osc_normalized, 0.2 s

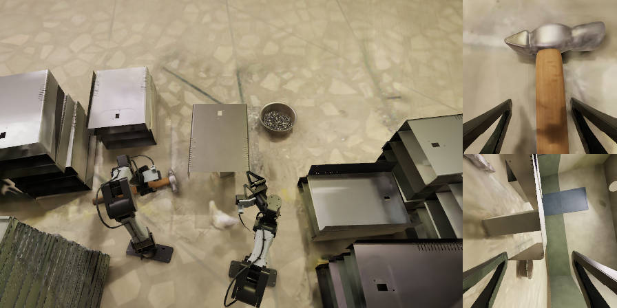R 311 -140 234, 74 67 -6, 14 -6 99, 97. L 313 325 28, 38 -34 -86, -85 -50 -18, 87. Camera -258 -193 1364, 52 11 -85, 21 -98 0

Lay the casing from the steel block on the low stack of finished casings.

[0.000, -0.001, -0.025, 0.011, 0.026, 0.006, -1.00, 0.005, 0.003, 0.002, -0.008, 0.019, -0.005, -0.80]
